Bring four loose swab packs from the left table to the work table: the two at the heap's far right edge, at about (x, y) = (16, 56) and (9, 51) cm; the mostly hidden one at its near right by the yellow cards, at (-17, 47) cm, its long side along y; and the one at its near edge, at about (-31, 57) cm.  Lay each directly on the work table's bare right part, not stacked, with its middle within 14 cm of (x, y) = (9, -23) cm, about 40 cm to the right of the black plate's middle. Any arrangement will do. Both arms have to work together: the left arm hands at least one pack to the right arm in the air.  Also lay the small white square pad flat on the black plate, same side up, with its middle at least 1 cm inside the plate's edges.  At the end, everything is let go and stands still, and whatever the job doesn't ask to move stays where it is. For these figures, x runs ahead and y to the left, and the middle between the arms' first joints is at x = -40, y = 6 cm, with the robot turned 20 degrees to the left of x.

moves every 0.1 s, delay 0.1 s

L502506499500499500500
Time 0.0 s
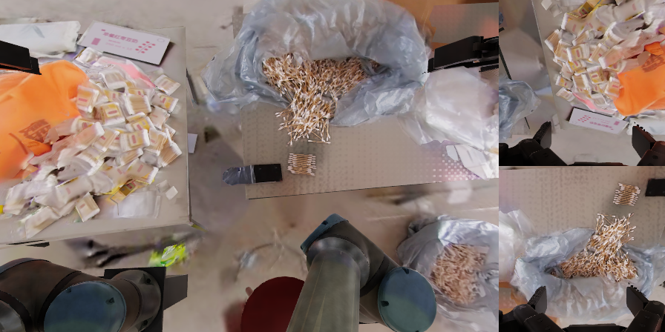C570 R587588328497588548400500493088 L408584319499586551400501495087

L504511499500497500500
L509526497499492499500
L513537496499489499500
L518553494498481498500
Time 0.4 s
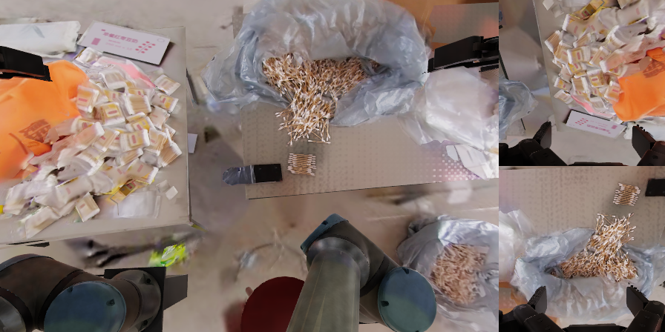C570 R587588328497588548400500493088 L410593318495587550401502487087

L521560493497476498500
L522566491496469498484
L522567491496467498484
L523567491496465498484
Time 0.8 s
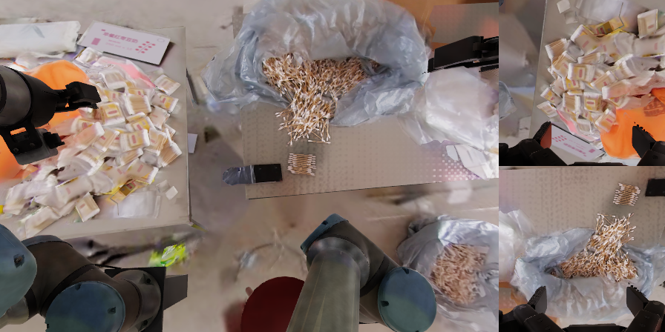C570 R587588328497588548400500493088 L418616315481589541412503452073

L523568492496465497500
L523568491496465497500
L522568491496466498500
L523568491496469498500
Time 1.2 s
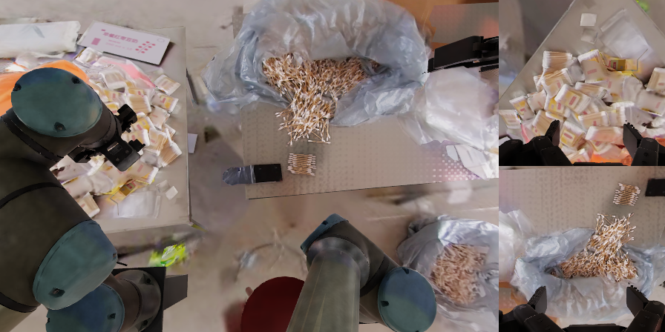C570 R587588328497588548400500493088 L427641312469592525442502419071

L523568491497472498500
L516564493498479498500
L510559496498484499500
L501547499499492500500
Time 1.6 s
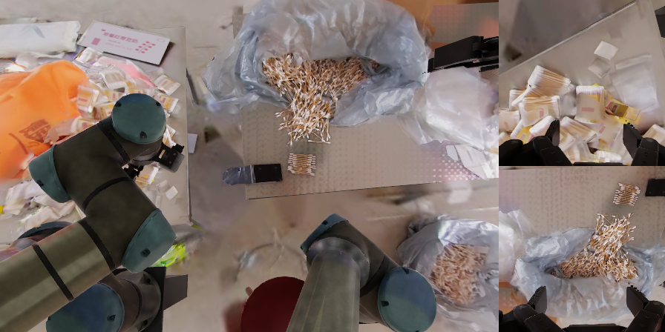C570 R587588328497588548400500493088 L433665309466593512468501405071

L496539501499497500500
L494525501
L494517502
L497507501
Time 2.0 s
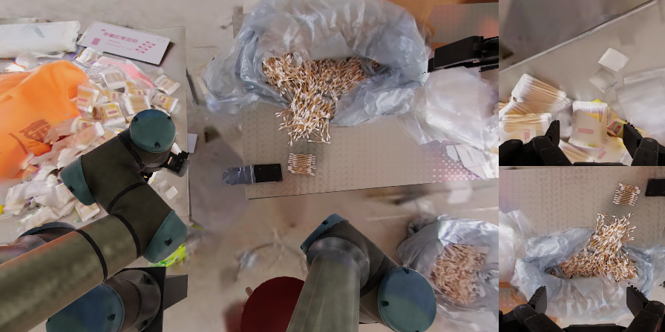C570 R587588328497588548400500493088 L432676310465593511471500404071

L498503500
hold
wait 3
L498506501
L495512502
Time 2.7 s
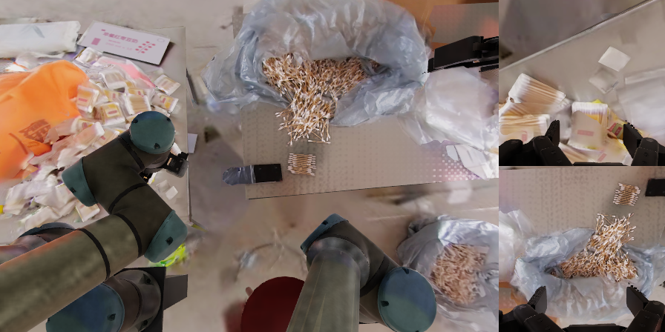C570 R587588328497588548400500493088 L431677310465593511471500404071

L489525503
L485534504
L486534503
L489527503
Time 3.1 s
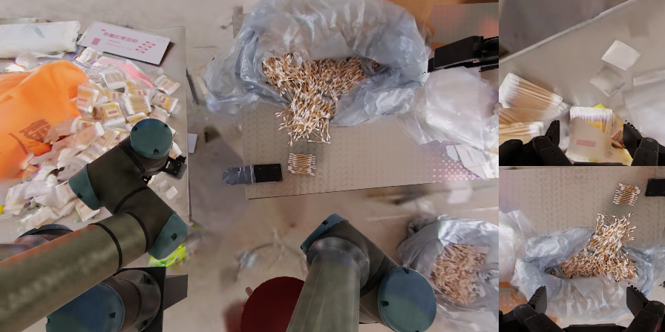C570 R587588328497588548400500493088 L427688311465593511471500404071

L493517502
L494512502
L497505501
L498502500
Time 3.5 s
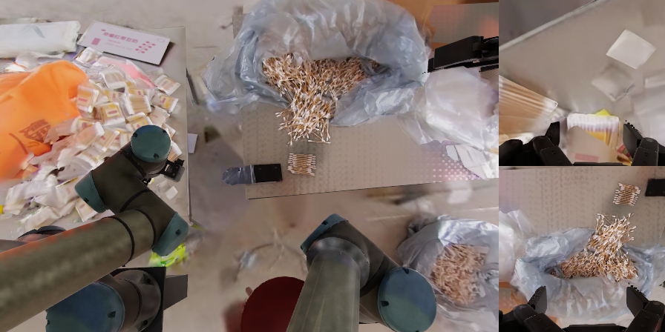C570 R587588328497588548400500493088 L425693312465593511471500404071

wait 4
L500501500
L500502500
L500502500500501500460
L500501500500501500460
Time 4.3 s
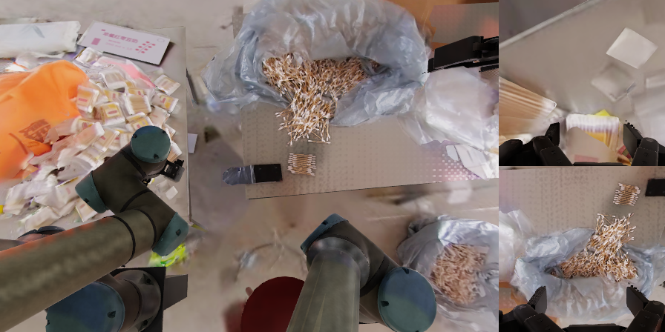C570 R587588328497588548400500493088 L425693312465593511470500404071

L500500500500501500460
L500500500500500500460
L500500500500500500460
L500500500500500500460
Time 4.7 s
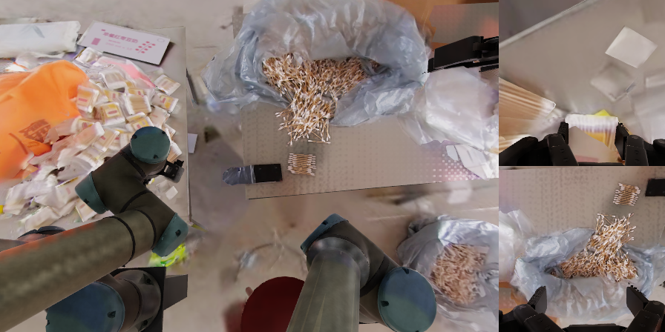C570 R587588328497588548400500493088 L425693311465593511470500405051

R495504502500498500488 L504495499500500500460
R491509503500495500488 L508489498
R480519507500487500490 L522480494
R473526509500482501500 L532475491
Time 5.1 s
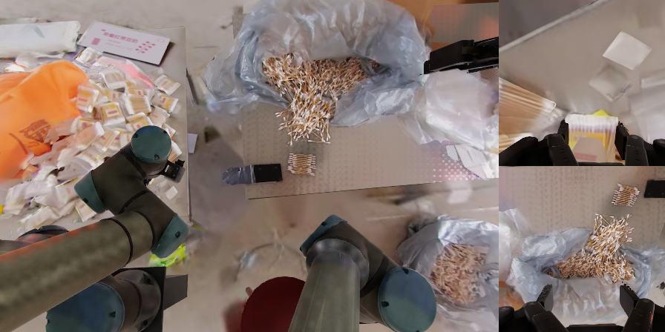C570 R584591328494588548401500487076 L427690310465593511470500405051

R466531511500475501500 L540467491500502500490
R466531511501472501500 L539461494500505500490
R466531511501468501500 L541461503499520499490
R466531510501467501500 L542464511499534499490
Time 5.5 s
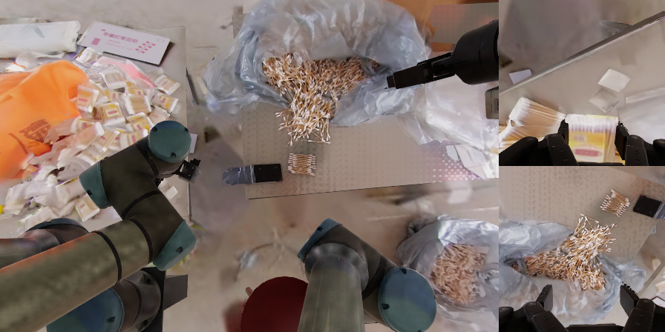C570 R571602332477587543411499453077 L441676308466593513462499407051

R466532510500464501500 L543470516498544500490
R466532510500463501500 L543473517498544500490
R466532510500462501500 L547479518498543500490
R466530510501461501500 L550483519498543499490
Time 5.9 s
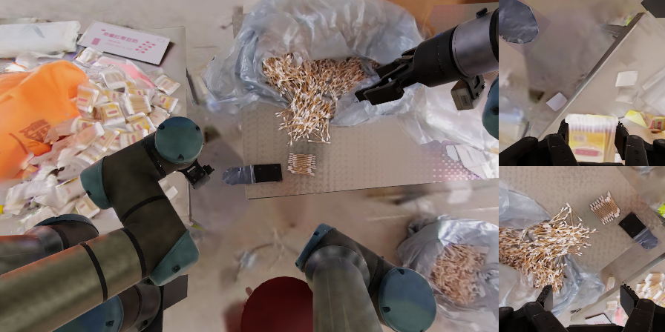C570 R558614336458587528442498418077 L457667315478594527418497442051

R466531510501461501500 L548489518498544499490
R467531510501461502500 L543494516497545500490
R467531509501463502500 L538497514498545500490
R467531509501464501500 L536498513498545500490
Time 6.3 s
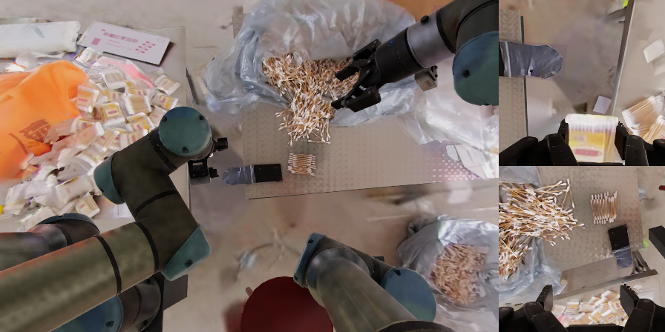C570 R546625339448585505488499401077 L474664321496595531400497496051

R467531510501466501500 L534498512498546499490
R467531510500468501500 L534498512497546500490
R468532509500471501500 L535498513497545500490
R468533507500474500500 L536498513498545500490
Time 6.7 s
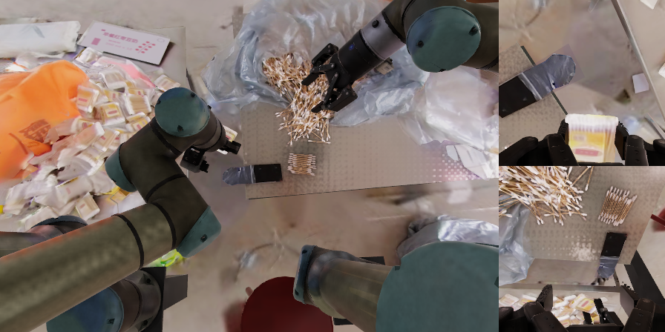C570 R534637342449585484530500405077 L486663326513596525415498553051

R470535504501481500500 L541499516498544499490
R471536502500487500500 L545499518498543500490
R474537497500494500500 L544499519498526500490
R475538493 L540499517499511500490
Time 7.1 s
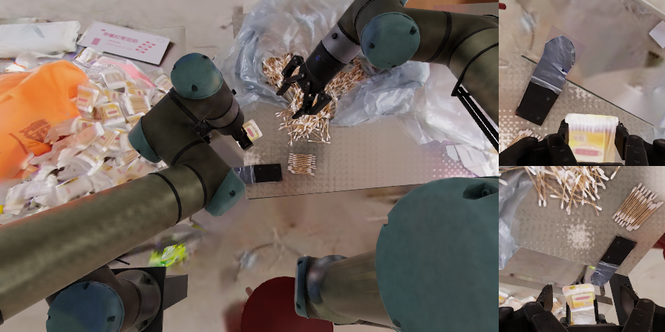C570 R523650343453585475548500412077 L502662333524596513453500588051

R480534491 L528500513
R483529492 L519500509
R489520494 L508500504
R491515496 L504500501
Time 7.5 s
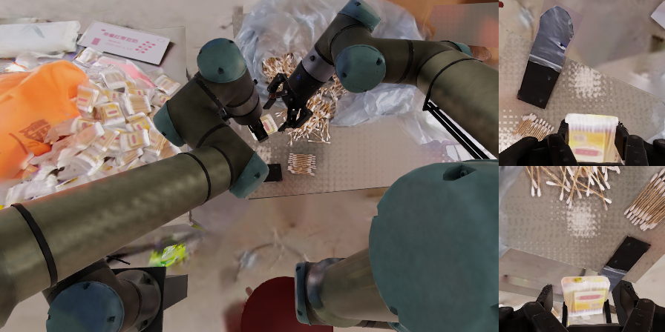C570 R517661340453585475548500412077 L510662336524596513453500588051

R496508498
R498504499
R500501500500500500460
R500501500500500500460
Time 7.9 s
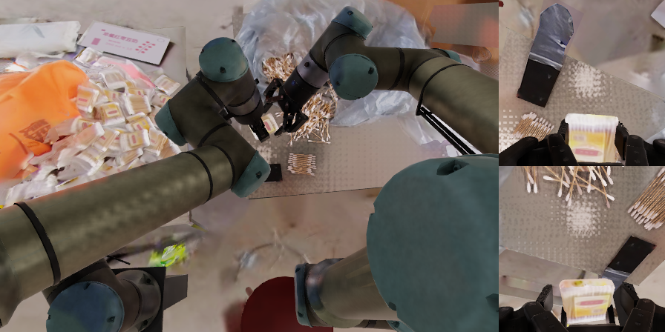C570 R516663340453585475548500412075 L510662336524596513453500588051

R500501500500500500460
R500500500500500500460
R500500500500500500460
R500500500500500500460
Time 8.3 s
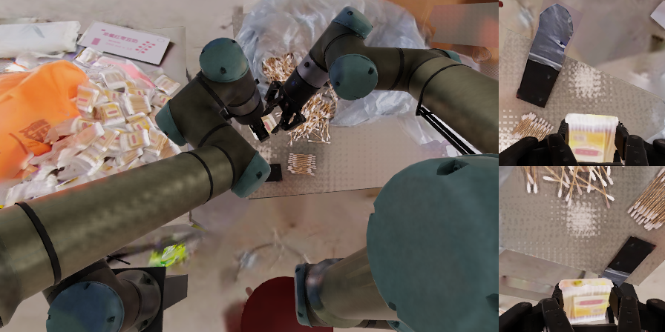C570 R516663339453585475548500412053 L510663336524596513453500588051

R500500500500500500460
hold
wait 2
L501499500500500500520
L501499500500500500520
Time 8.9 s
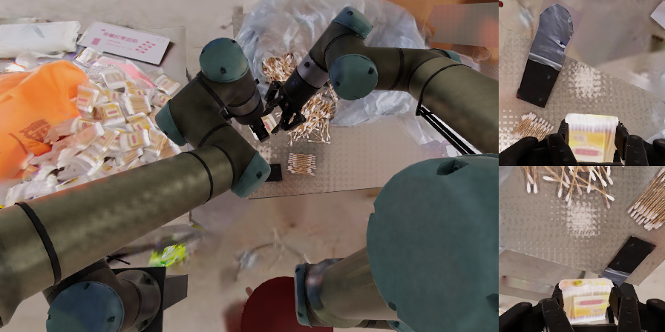C570 R516663339453585475548500412053 L510663336524596513453500588051

L501499500500500500520
L501499500500500500516
R505500503 L495498497
R511500505 L489496494
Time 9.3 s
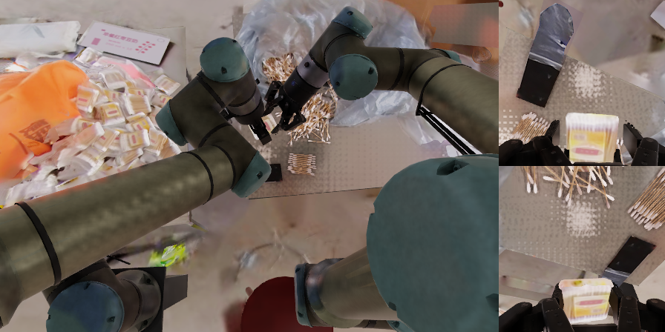C570 R516663340453585475548500412053 L510662336524596513453500588071

R528501509500501500490 L471494486
R541501511 L458493481500498500500
R558502508500504500490 L441497474498489500500
R567503502500506500490 L434502472497481500500
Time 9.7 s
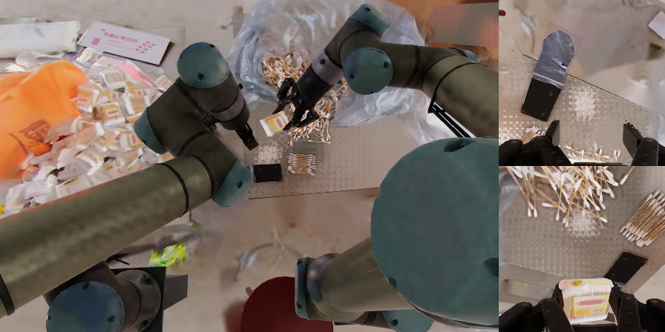C570 R529663343453585475546500411053 L496660329523596513449501586071

R573504497500509500490 L428506471495472501500
R573503497500509500490 L428507472495469501500
R573503497500510500490 L428507472493464502500
R573503496500510500490 L428507472493462502500
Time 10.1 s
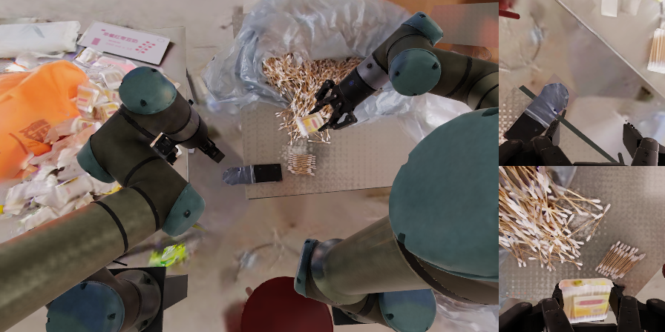C570 R557665343450585481535500406053 L470663318517598514420505560071

R573503496500511500490 L428507471493460502500
R573503496500511500490 L427508471493459502500
R574503497500511500490 L428508471493459502500
R574504497500510500490 L428508471493459502500
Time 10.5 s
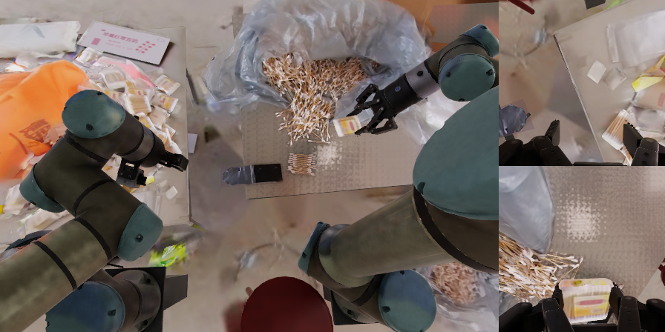C570 R584666342448585488522500402053 L443666307507599511401506512071

R573507497500510500490 L428508470493461502500
R572511497500509500490 L428508470493462501500
R563524498500506500490 L429508471494466501500
R556535499500504500490 L428508470495468501500
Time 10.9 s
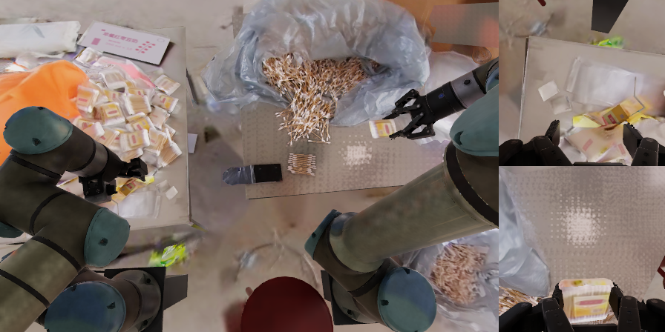C570 R610670342447585495510500401053 L417668296502600504407504463071

R538541499 L433510472496476501500
R527539500 L437513473496482501500
R513531501 L450514479498491501500
R508524500 L459514483499496500500
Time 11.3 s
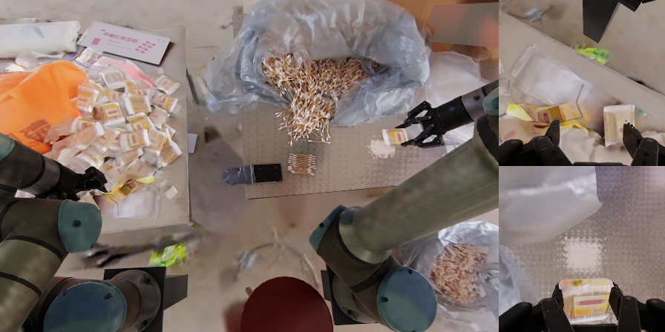C570 R621684342447585495509500400053 L394673286500600500419500441071

R503515500 L474511489
R502512499 L483508492
R500506499 L493504496
R500503499 L497502498
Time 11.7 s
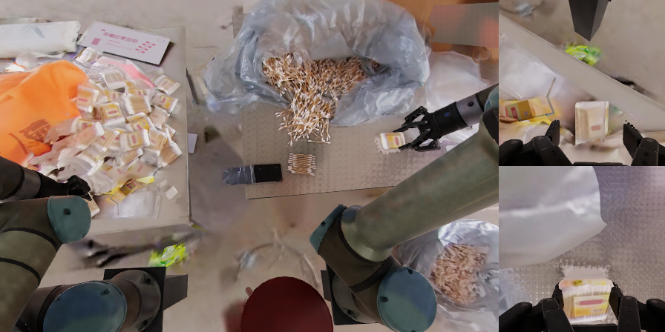C570 R622689342447585495509500400053 L386676283500600500420500441071

hold
hold
hold
R500500500500499500514 L500507499
R500500500500499500513 L499514499
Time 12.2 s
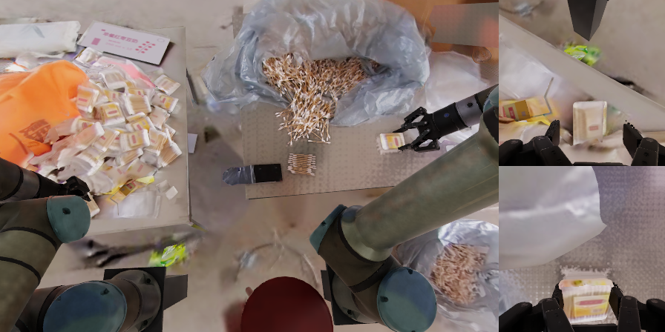C570 R622689342447585495509500400053 L386676283500600500420500441071

R500500500500500500513 L499530499
R500500500500500500508 L499540499
R501493501 L500539498
R503485501 L500531499
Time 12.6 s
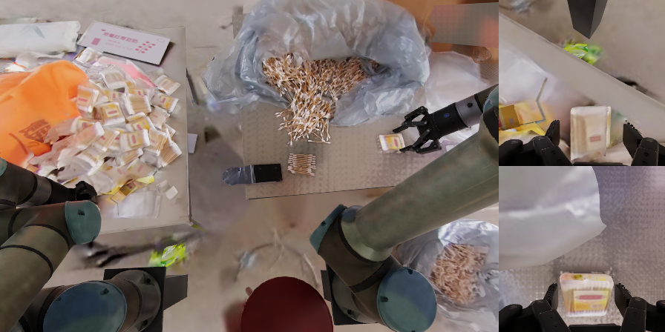C570 R622688342447585495509500400067 L386689282501600500420500441071

R507468501 L500519499
R509457501 L500514499
R509460501 L500506500
R506471501 L500503500
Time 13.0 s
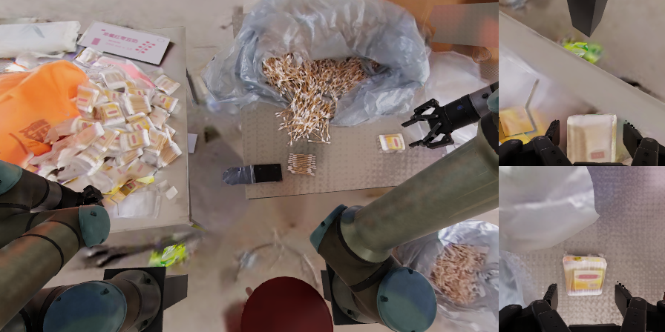C570 R624676342447585495510500400067 L386694282501600500420500441071

R503486501
R501493501
hold
hold
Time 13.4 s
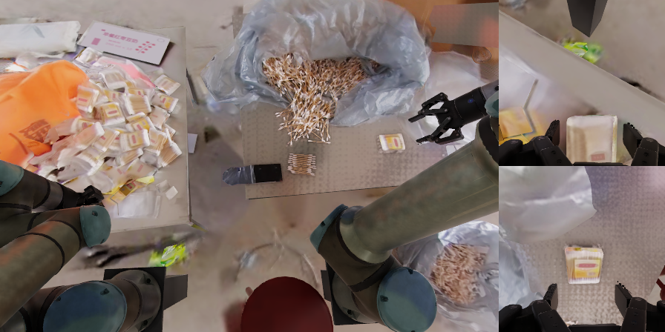C570 R625672342447585495510500400067 L386694282501600500420500441071

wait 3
L500501500
L500502500
L499502500500500500460
L499501500500500500460
L500500500500500500460
L500500501500500500460
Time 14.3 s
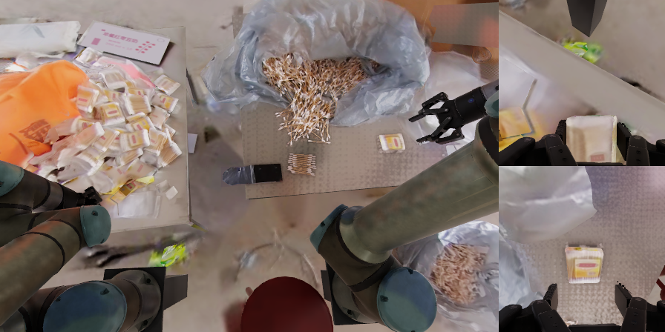C570 R625672342447585495510500400067 L386695282501600500420500441051

L500500500500500500460
L500500500500500500460
L500500500500500500460
hold
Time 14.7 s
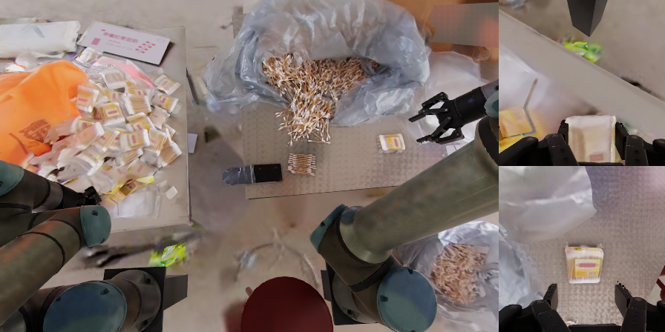C570 R625672342447585495510500400067 L386695282501600500420500441051

hold
R494499500500500500510 L502494498
R488497500500499500510 L503488495
R472493501500498501509 L508471495
R461490502500497501500 L511460495
R450488502499496502500 L525450504501506500490
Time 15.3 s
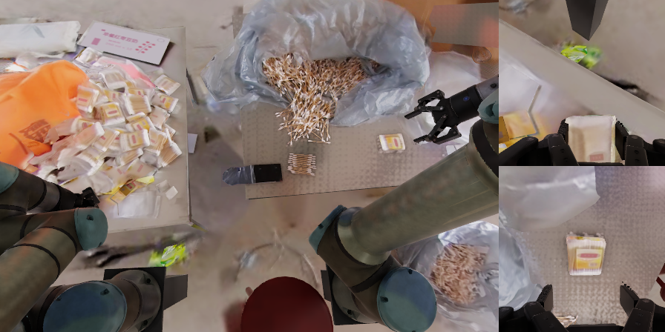C570 R617670343447584494512500401077 L388686280501600500420500440051

R449488502499495502500 L536449511500512500490
R447487502499494502500 L553454522500520500490
R447487503500493502500 L560461526500523500490
R447487502499493503500 L567475530501525500490
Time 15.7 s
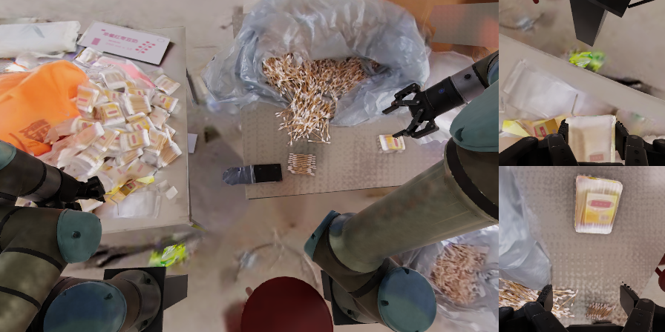C570 R598665343445583489519500402077 L405669287501600499409500459051

R447488502499493503500 L569483531501524500490
R448487502499493503500 L571493532500527500490
R448487502499492502500 L572496533500530500490
R448487502499492503500 L572499533500535500490
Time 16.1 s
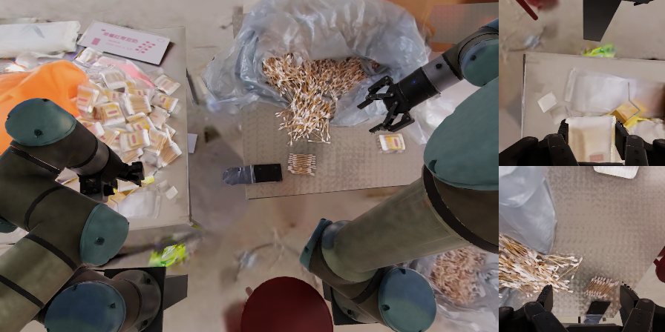C570 R578660344444581483528499404077 L431665299501600500400500492051

R448487503499492502500 L572499532500537500490
R448487503500493503500 L572499532500540500490
R448487503500493502500 L573498532500540500490
R448487502499493503500 L572498532500539500490
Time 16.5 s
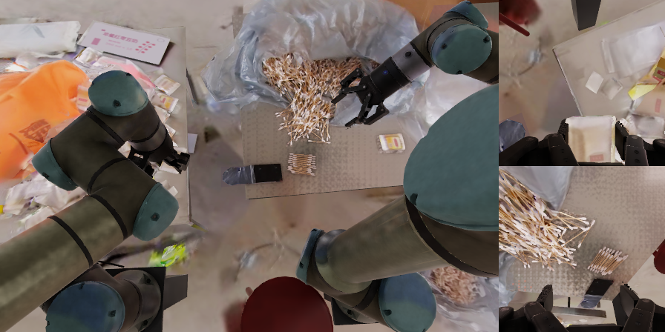C570 R559655345443579477537500407077 L457664311500600499409501541051

R448486503499493502500 L573499532500538500490
R448487503499494502500 L572499532500535500490
R448489502499495502500 L572499532500533500490
R448498499499496502500 L568499531500527500490
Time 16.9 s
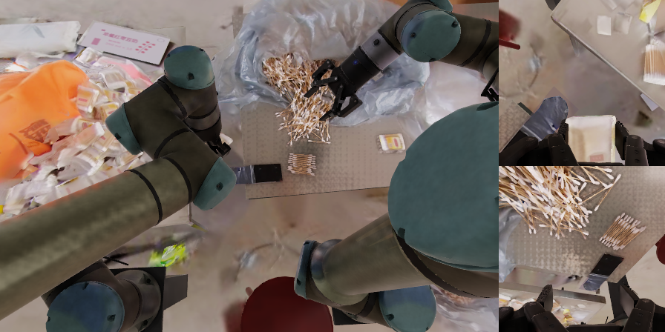C570 R539650345443577472545500411077 L484664324500600499436501577051

R448506496499496501500 L565500529500523500490
R454520492 L553500524500512500490
R460529488 L544500520500505500490
R472531488 L527500513
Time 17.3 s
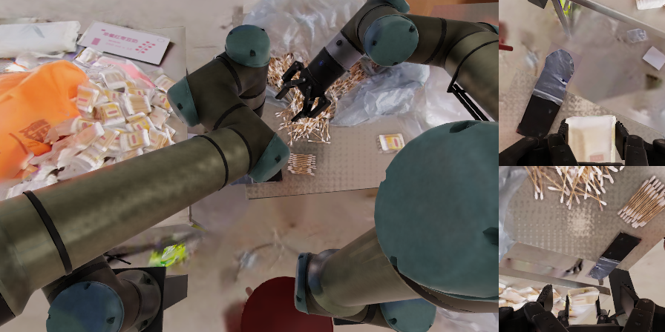C570 R522655343444577469548500412077 L504664334500600499452501588051

R479527489 L519501509
R487519493 L508501504
R491515494 L504501501
R496508498
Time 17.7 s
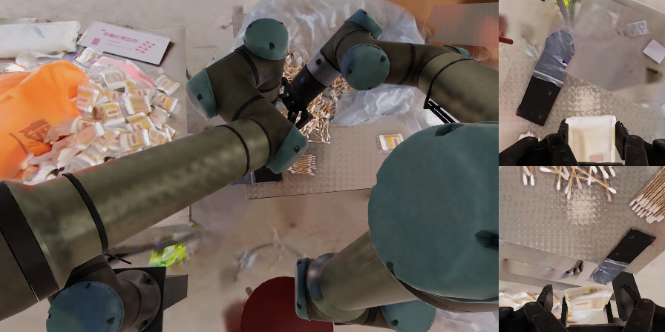C570 R516662340444577469548500412077 L509664336500600499453501588051

R498505498
R500502500500500500460
R500502500500500500460
R500502499500500500460
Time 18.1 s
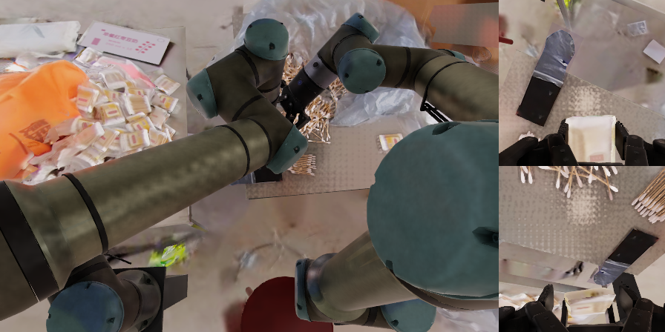C570 R515663339444577469548500412059 L509664336500600499453501588051

R500502499500500500460
R500501500500500501460 L502499499
R500501500500500501460 L502499500
R500500500500500501460 L502499500
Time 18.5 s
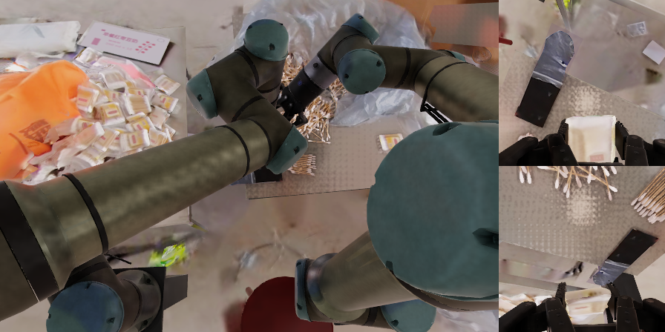C570 R516663339443576469548500412047 L509664336500600499452500588051

L502499500
L502499500
L502499500
L502499500500500500514
L502498500500500500515
